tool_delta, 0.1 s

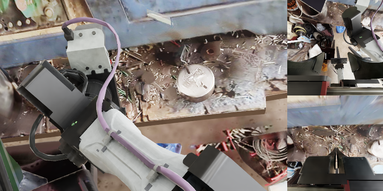R -192 678 278, -5 66 75, 100 2 6, 2. L -258 407 73, -11 87 49, 98 0 22, 87. Camera 714, -17 92 36, 98 18 0

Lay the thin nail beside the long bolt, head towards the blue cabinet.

R496499503500500500498 L500500500
